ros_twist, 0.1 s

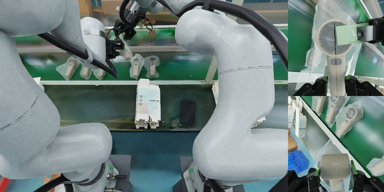R 651 187 216, -30 61 -73, 47 -58 -67, 52. L 580 157 195, 55 -53 -65, 23 -65 72, 27. Camera -110 5 717, 59 4 -80, 3 -100 -3

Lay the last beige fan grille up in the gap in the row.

right_twist: {linear: {x: 0.000, y: 0.000, z: 0.000}, angular: {x: 0.00, y: 0.00, z: 0.00}}
right_gripper: {position: 0.017}
left_twist: {linear: {x: 0.000, y: 0.000, z: 0.000}, angular: {x: 0.00, y: 0.00, z: 0.00}}
left_gripper: {position: 0.000}
